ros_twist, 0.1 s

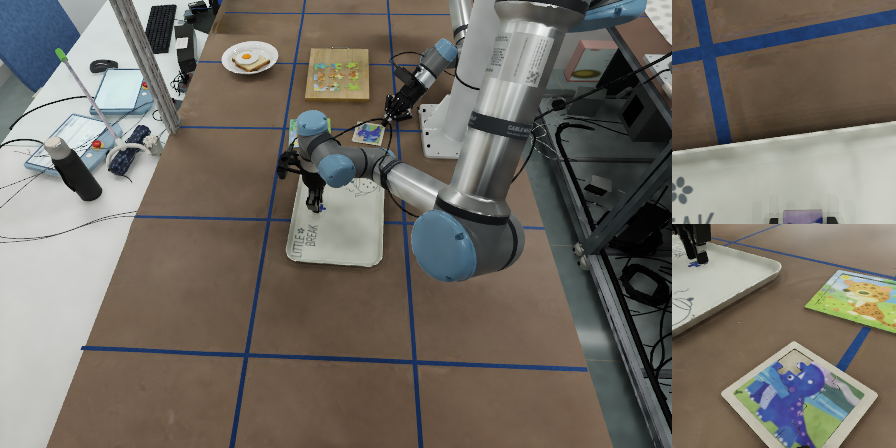R 247 -23 18, 64 42 -64, 55 -84 0, 0. L 463 348 20, 1 0 -100, -19 -98 0, 37. Camera 375 1115 984, 3 -59 -81, -100 -3 -1

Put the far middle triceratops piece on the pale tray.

right_twist: {linear: {x: 0.000, y: 0.000, z: 0.000}, angular: {x: 0.00, y: 0.00, z: 0.00}}
right_gripper: {position: 0.000}
left_twist: {linear: {x: -0.010, y: -0.018, z: 0.066}, angular: {x: 0.01, y: 0.00, z: 0.13}}
left_gripper: {position: 0.038}
